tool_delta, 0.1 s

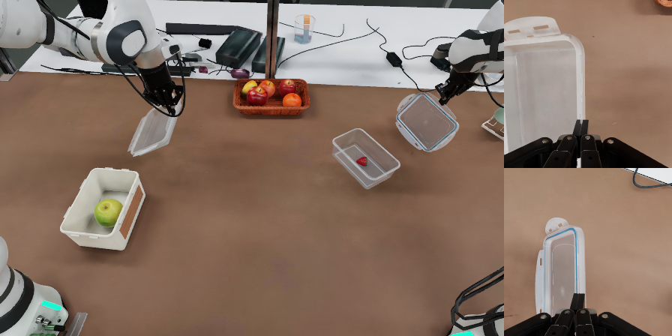R 636 697 853, 1 98 17, 96 -6 26, 2. L -254 669 775, 14 99 -1, 99 -14 -7, 2. Camera 863, 0 78 63, 100 0 0

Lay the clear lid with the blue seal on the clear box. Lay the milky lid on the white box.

R501500479469501497499 L497506474473503499498
